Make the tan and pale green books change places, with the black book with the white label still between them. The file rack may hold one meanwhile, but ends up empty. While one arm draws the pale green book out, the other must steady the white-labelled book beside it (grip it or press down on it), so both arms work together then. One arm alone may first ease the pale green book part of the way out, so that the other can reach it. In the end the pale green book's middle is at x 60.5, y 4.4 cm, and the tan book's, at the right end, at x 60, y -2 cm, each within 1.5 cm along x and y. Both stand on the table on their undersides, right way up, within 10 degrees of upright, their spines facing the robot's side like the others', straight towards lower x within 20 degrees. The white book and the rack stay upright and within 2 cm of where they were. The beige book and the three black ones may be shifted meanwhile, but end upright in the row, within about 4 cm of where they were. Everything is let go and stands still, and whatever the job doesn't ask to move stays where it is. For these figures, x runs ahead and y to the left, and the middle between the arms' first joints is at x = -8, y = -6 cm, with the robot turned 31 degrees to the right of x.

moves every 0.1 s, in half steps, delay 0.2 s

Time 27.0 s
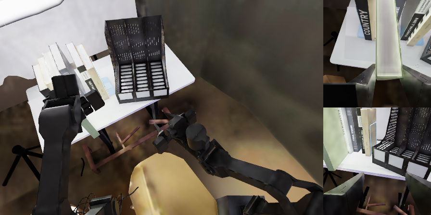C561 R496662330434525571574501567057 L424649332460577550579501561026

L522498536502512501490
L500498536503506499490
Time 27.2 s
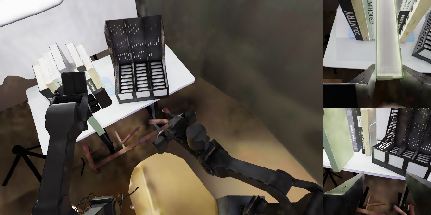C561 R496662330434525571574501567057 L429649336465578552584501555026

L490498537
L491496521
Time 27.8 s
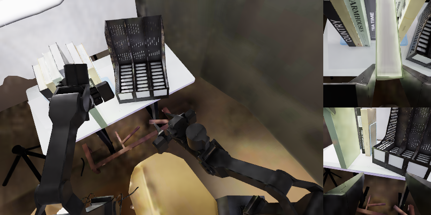C561 R496662330434525571574501567057 L429649342466577554585501553026

L494498501500502500490
L491498503
L488498511
L485498519
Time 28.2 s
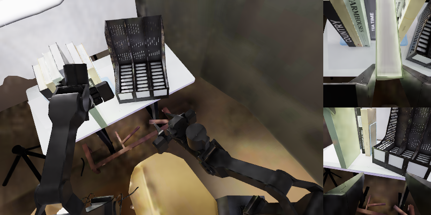C561 R496662330434525571574501567057 L428649342466577554585501552026

L496498517
L507498512
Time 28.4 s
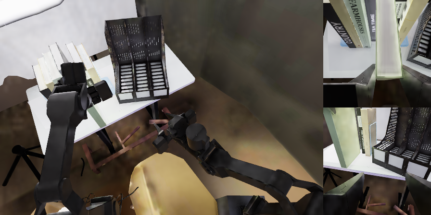C561 R496662330434525571574501567057 L427649344467577554585501552026

L511498509
L506498509
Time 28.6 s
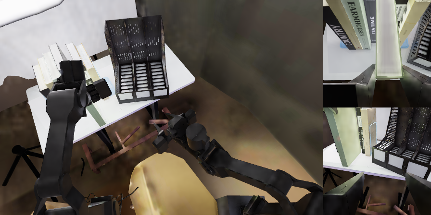C561 R496662330434525571574501567057 L427649345467577554586501552026

L500498512
L496498514
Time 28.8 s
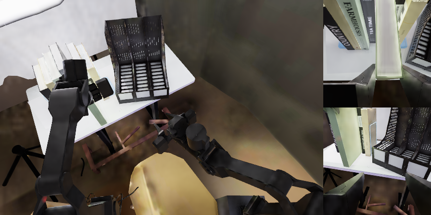C561 R496662330434525571574501567057 L427649346467577554586501552026

L488498518
L487496523
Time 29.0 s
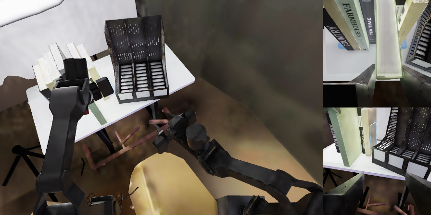C561 R496662330434525571574501567057 L427649347467577554586501552026

L482498531
L476496537
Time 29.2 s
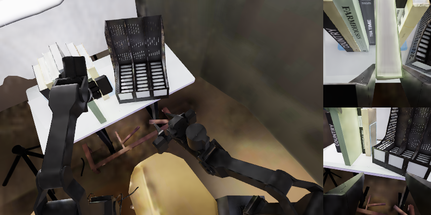C561 R496662330434525571574501567057 L426649350467577554585501552026

L461496556
L453498572
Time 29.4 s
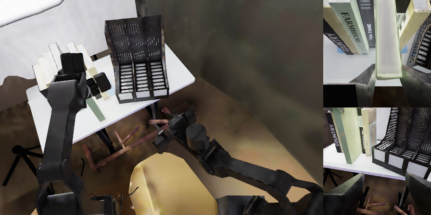C561 R496662330434525571574501567057 L424649352467578554585501552026

L451500575
L455500573502502501490
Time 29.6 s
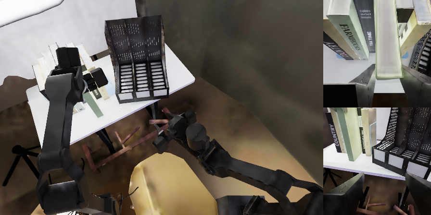C561 R496662330434525571574501567057 L420649358467578554585501552026

L468502553
L481508533
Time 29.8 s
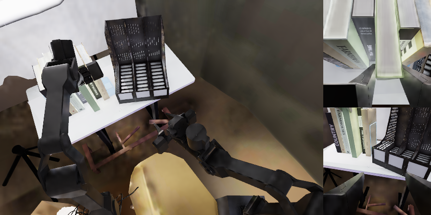C561 R496662330434525571574501567057 L414649368467577554586501552026

L489510521
L491510518
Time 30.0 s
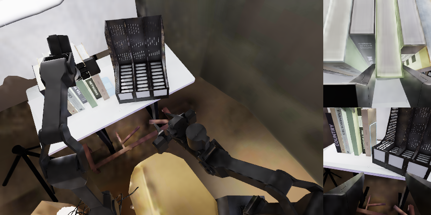C561 R496662330434525571574501567057 L412650371467577554586501551026

L493506510
L498502503
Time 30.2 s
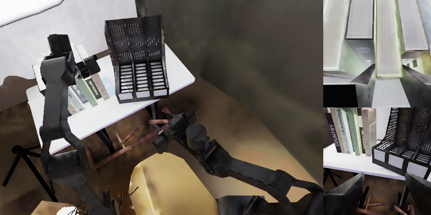C561 R496662330434525571574501567057 L411651373467577554586501551026

L500500500500500500521
L500500500500500500521
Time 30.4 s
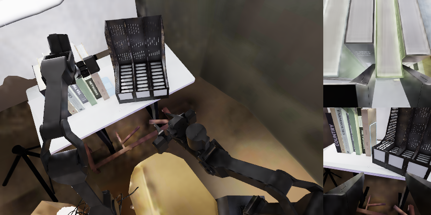C561 R496662330434525571574501567057 L411651374467577555586500551026

L500500500500500500520
hold
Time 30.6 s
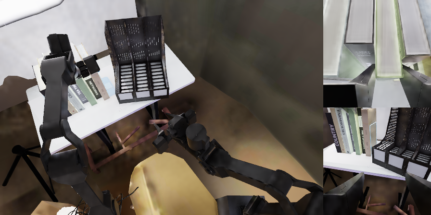C561 R496662330434525571574501567057 L411651374467577555586500551036

hold
hold
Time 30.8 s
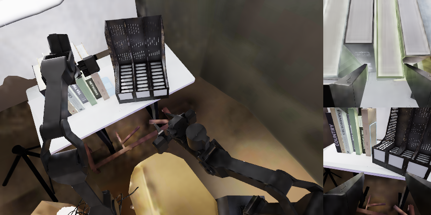C561 R496662330434525571574501567057 L411651374467577555586500551047

hold
hold
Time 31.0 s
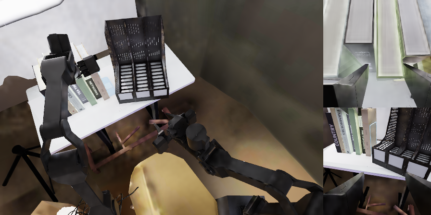C561 R496662330434525571574501567057 L411651374467577555586500551045

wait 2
L506492487
L515484474
L529474452
L537466436
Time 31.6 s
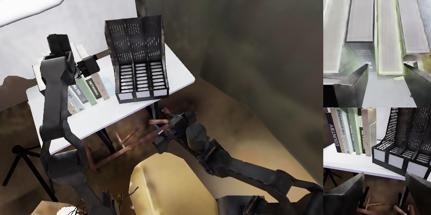C561 R496662330434525571574501567057 L412650372467577555586501551045

L544460426
L545462420
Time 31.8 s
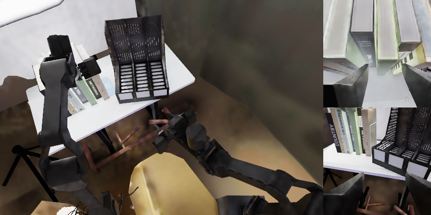C561 R496662330434525571574501567057 L416646365467577555586501551045

L536470438
L524480456
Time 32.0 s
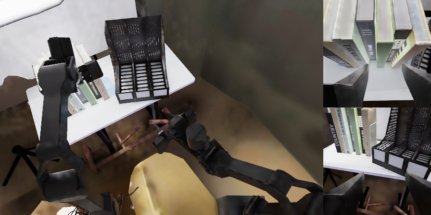C561 R496662330434525571574501567057 L420642358467577555586501551045

L510490481
L504498493
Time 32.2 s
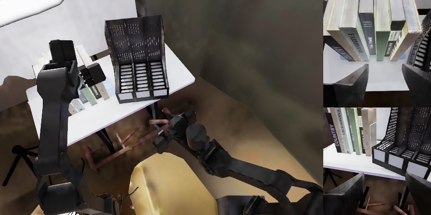C561 R496662330434525571574501567057 L423640354467577555586501551045

hold
hold
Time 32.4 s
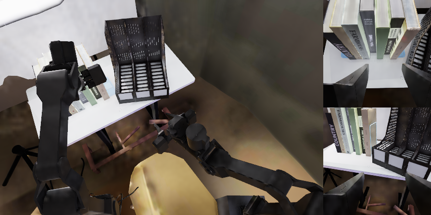C561 R496662330434525571574501567057 L424639352467577555586501551045

hold
hold
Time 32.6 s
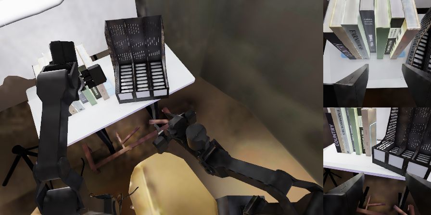C561 R496662330434525571574501567057 L424639352467577555586501551045

hold
hold
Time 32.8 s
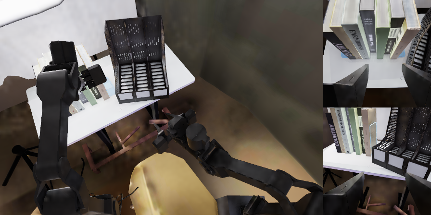C561 R496662330434525571574501567057 L424639352467577555586501551045

hold
hold
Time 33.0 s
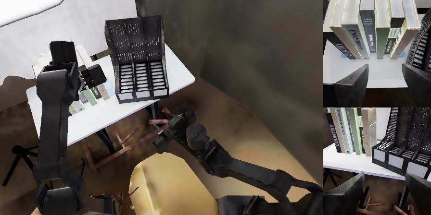C561 R496662330434525571574501567057 L423639352467577555586501551045

hold
hold
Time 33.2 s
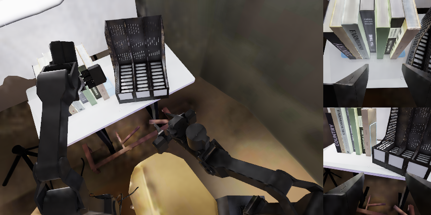C561 R496662330434525571574501567057 L423639352467577555586501551045

hold
hold
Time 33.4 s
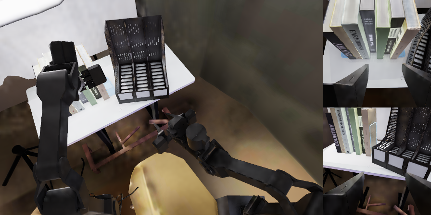C561 R496662330434525571574501567057 L423639352467577555586501551045

hold
hold
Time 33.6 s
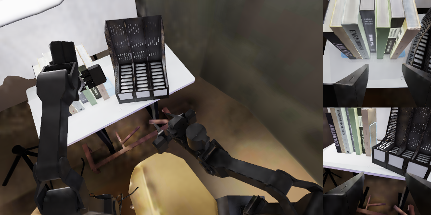C561 R496662330434525571574501567057 L423639352467577555586501551045

done
